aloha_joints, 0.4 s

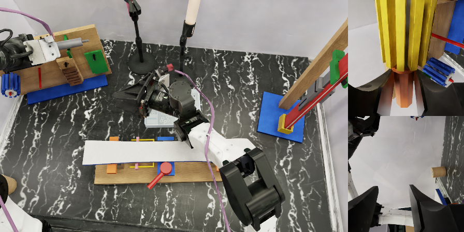R joints 34 124 84 39 -39 94, 399 137 223, 27 96 -3, -11 0 -99, 45. L joints 14 107 110 -50 7 84, 488 434 272, 69 3 -72, -69 -28 -67, 26. Camera 57 -41 893, 41 3 -91, 10 -100 1
[0.243, 1.865, 1.924, -0.876, 0.128, 1.463, 0.28, 0.599, 2.173, 1.461, 0.675, -0.679, 1.647, 0.49]

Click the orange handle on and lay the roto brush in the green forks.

[0.244, 1.830, 1.862, -0.808, 0.123, 1.467, 0.00, 0.599, 2.173, 1.461, 0.675, -0.679, 1.647, 0.50]
